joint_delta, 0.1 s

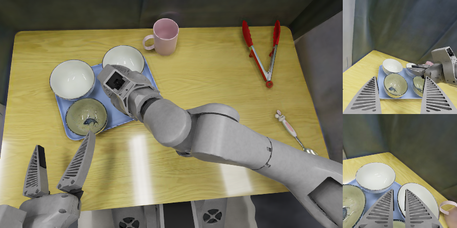R joints -35 -18 -58 -112 46 -60 -30, 561 183 96, 65 49 -57, 71 -66 25, 29. L joints 141 -17 -9 -168 -18 32 -11, 355 255 179, 93 -1 -37, 12 -94 32, 119. Camera 273 63 640, 28 -9 -96, -8 -99 7

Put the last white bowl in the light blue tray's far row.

R500500500500500500500501 L500500500500500500500499
